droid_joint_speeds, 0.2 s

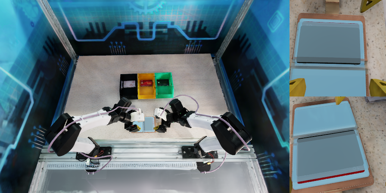R joints 35 79 23 5 -35 -34, 181 -60 41, 9 77 -63, 99 -13 -2, 89. L joints -42 79 33 -14 30 36, 162 45 51, -2 -66 -75, -100 -3 5, 60. Camera -166 0 942, 50 1 -86, 0 -100 -1

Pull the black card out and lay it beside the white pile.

[-0.13, 0.15, 0.05, -0.12, -0.22, -0.33, 0.03, -0.08, 0.12, 0.06, 0.05, -0.01, 0.00, 0.35]
